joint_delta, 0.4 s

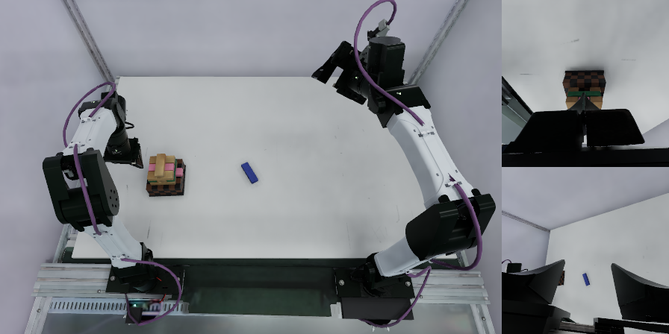R joints 12 88 91 -29 -6 34, 444 -175 327, 84 29 -46, 0 -85 -53, 92. L joints 12 100 77 -67 -10 -83, 308 366 104, -4 17 -98, 100 8 -3, 0. Camera -157 15 945, 49 1 -87, 2 -100 -1

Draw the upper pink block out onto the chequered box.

L490490482517500499500
